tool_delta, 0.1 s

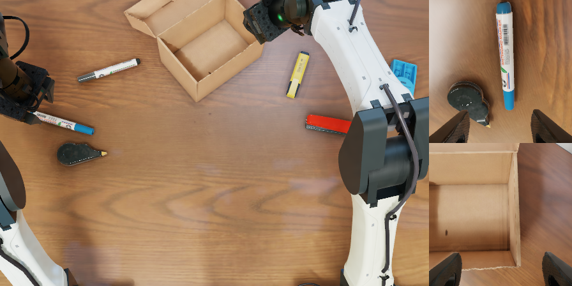R 109 755 519, -34 83 44, 78 -1 62, 59. L -313 819 344, 15 99 -2, 36 -3 93, 46. Camera 914, 3 95 32, 100 -3 0

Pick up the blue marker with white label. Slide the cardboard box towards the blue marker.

R512509507501501498499 L514505499502500494499
